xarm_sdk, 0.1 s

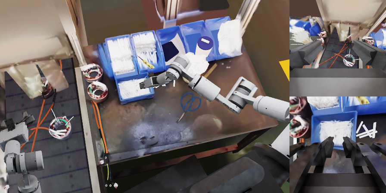R 694 -128 123, 39 17 -90, -17 -95 -26, 23. L 700 478 387, 76 0 -65, -3 -100 -3, 74. Base. Camera 108 181 1506, 35 -18 -92, -46 -89 0
right.set_servo_cartesian([693.5, -128.2, 122.6, -164.2, -20.3, -15.6])
right.set_gripper_position(265)
left.set_servo_cartesian([699.6, 477.6, 387.5, -177.4, -49.6, -3.6])
left.set_gripper_position(850)
base.move(0.0, 0.0, 0.0)

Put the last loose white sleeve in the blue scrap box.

right.set_servo_cartesian([685.9, -137.6, 132.4, -164.3, -20.2, -15.5])
right.set_gripper_position(290)
